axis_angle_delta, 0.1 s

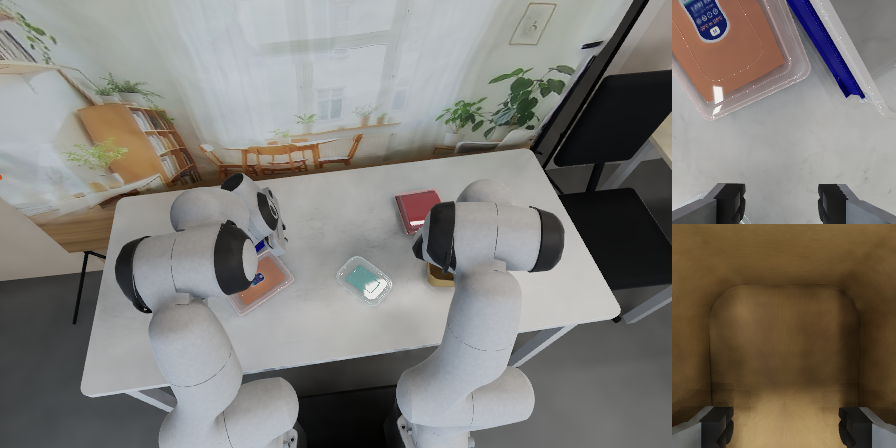R 411 -384 41, -3 1 -100, 99 -14 -3, 59. L 548 139 125, 0 -34 -94, 99 11 -3, 41. Camera -131 20 1182, 55 -4 -83, -10 -99 -2

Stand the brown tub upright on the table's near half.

right position: -0.2 -0.2 -0.7; rotation: -0.21 -0.84 0.51 1.8; gripper: 6.6
left position: 0.0 0.0 0.0; gripper: 4.2
